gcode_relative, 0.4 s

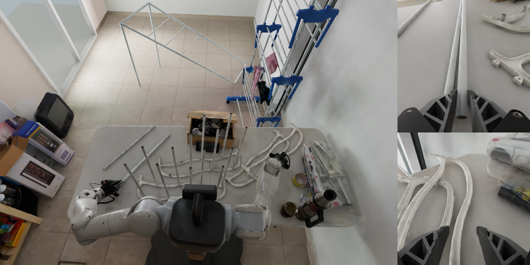R 518 -553 75, 62 -56 -55, -67 -74 0, 36. L 291 515 33, 67 -45 -59, -55 -83 1, 11. Camera -193 -2 1379, 56 2 -83, 6 -100 1

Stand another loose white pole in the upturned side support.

T2 G91 G1 X0.9 Y-0.6 Z62.6 A0.0 B0.1 C-0.3 S0.0
